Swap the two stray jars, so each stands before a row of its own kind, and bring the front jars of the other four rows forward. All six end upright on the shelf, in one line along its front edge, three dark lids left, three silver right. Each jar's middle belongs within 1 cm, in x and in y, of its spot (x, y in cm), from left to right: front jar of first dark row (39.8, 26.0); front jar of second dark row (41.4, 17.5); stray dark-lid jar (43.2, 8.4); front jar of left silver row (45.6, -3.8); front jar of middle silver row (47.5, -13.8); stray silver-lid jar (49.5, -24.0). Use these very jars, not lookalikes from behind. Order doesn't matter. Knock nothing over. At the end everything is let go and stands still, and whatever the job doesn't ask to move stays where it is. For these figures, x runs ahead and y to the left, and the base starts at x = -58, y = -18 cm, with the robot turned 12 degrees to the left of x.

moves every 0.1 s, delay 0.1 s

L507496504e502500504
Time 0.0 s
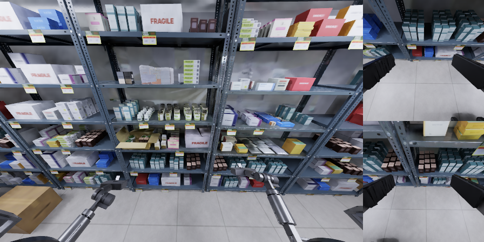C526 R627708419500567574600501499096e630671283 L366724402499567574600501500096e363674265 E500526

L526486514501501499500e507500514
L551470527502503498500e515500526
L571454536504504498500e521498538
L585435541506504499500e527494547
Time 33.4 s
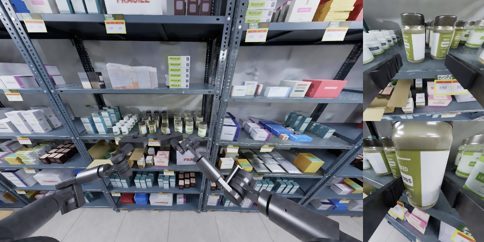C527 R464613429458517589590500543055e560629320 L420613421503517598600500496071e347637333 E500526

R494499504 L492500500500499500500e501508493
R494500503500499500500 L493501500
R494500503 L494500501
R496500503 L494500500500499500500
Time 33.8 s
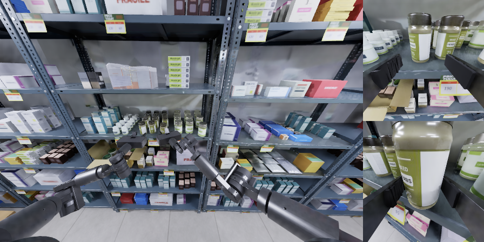C527 R462614431457517589590500544055e559626321 L417613422502517598600500498071e347639331 E500526

R496499503 L495501500e503506496
R497499503 L498501500e504507496
R498500503
R498500503
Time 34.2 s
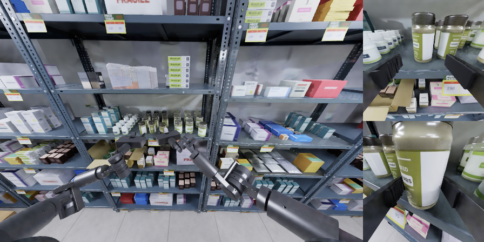C527 R460614432457517589590500544055e558623322 L416613422502517598600500498071e346640330 E500526

R498500503
R498500503
R498500502 Le506507496
R499499502e496499496 Le507508496
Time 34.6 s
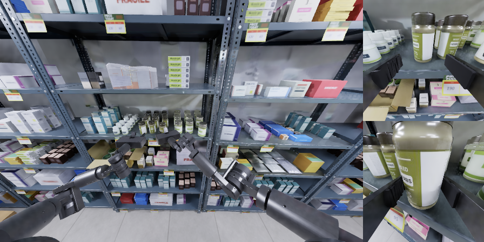C527 R459614434457517589590500544055e557622322 L416613422501517599600500498071e347640330 E500526

R499499502e496499496
R498501501
R499501500
R500502500
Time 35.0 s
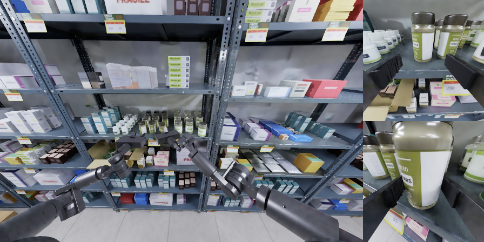C527 R459614435457517589590500544055e556621322 L416613422502517598600500498071e348642329 E500526

R500502500 Le507508496
R500502500 Le508508495
R500503500
R500503500
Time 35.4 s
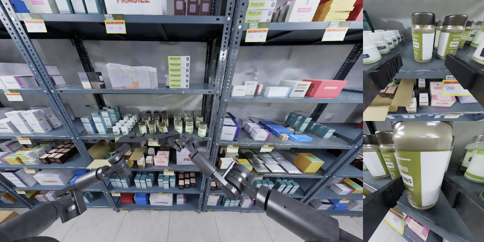C527 R459615434457517589590500544055e556621322 L416613422502517598600500498071e349644328 E500526

R500502500
R500502500
hold
Le506505497
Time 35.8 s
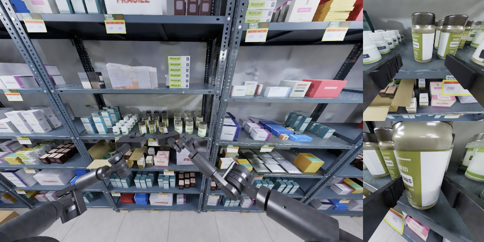C527 R459616434457517589590500544055e556622321 L416613422502517598600500498071e350644328 E500526

Le505504498
hold
hold
hold
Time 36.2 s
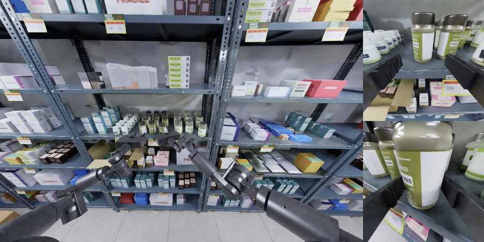C527 R459616434457517589590500544055e556622321 L416613422502517598600500498071e350645327 E500526

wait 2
R500501500
R499502499501501499500
R499501499501501499515
R499500499500500500515
